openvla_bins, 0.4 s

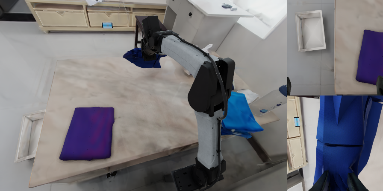R 10 -239 661, -19 -17 97, 14 97 20, 21. L -411 18 242, -22 13 97, 96 -16 24, 98. Camera 1011, 12 -58 -80

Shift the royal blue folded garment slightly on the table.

132 164 137 107 132 120 0 128 128 128 128 128 128 255
